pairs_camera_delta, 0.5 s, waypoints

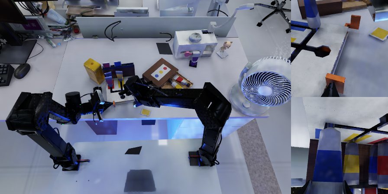R -70 -72 872, -32 -38 87, -92 35 -19, 34. L -181 36 885, 85 -17 50, 42 80 -43, 0. Camera 832, 1 -48 -88

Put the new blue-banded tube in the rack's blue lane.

R: position x=-2 y=-23 z=+11 rotation rx=+0.0 ry=+0.6 rz=+1.4 grip=-10 | L: position x=+0 y=+0 z=+0
